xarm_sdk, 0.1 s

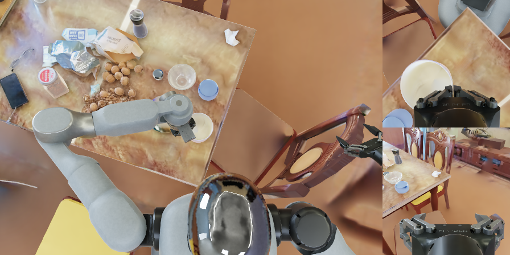R 299 -473 300, 76 29 -58, 37 -93 1, 102. L 361 71 109, 5 -11 -99, -42 90 -12, 4. Camera -12 57 1337, 31 0 -95, -3 -100 0
right.set_servo_cartesian([298.6, -472.7, 300.0, 178.7, -54.8, 22.5])
right.set_gripper_position(850)
left.set_servo_cartesian([360.7, 70.7, 109.4, -173.3, 0.0, -154.8])
left.set_gripper_position(33)

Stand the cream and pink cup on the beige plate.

left.set_servo_cartesian([376.5, 96.1, 110.2, -173.4, 0.0, -151.7])
left.set_gripper_position(0)
